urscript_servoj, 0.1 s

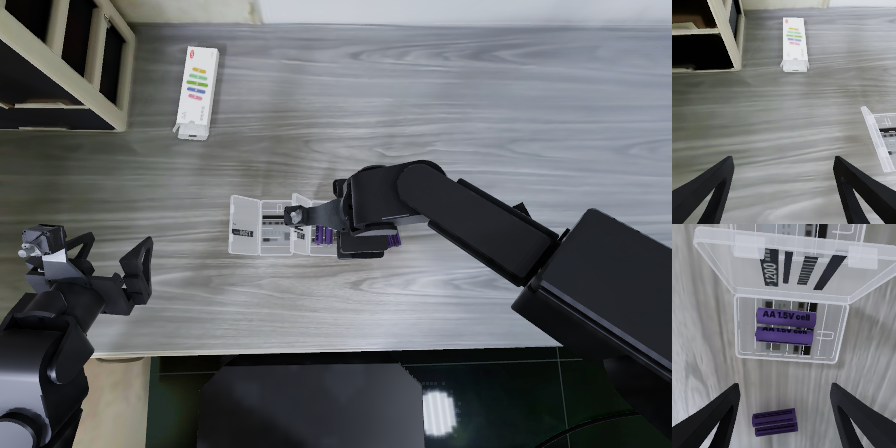R joints -80 21 105 -67 -68 41 55, 606 -80 50, 0 11 -99, 100 5 1, 70. L joints 14 -28 -16 116 24 21 -69, 570 241 128, 77 -8 -63, -9 -100 2, 78. Torso joints 129. Base. Camera 507 -39 636, 17 -3 -98, -1 -100 3
servoj([-1.3971, 0.3658, 1.8394, -1.1741, -1.1935, 0.7172, 0.9550]) # right
rq_move(77) # right
servoj([0.2367, -0.4817, -0.2750, 2.0223, 0.4148, 0.3646, -1.2054]) # left
rq_move(56) # left
set_torso([0.129])
set_base([0.000, 0.000, 0.0000])

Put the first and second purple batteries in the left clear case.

servoj([-1.4054, 0.3814, 1.8550, -1.1742, -1.1443, 0.7905, 0.9381]) # right
rq_move(73) # right
rq_move(55) # left
set_base([0.000, 0.000, -0.0003])
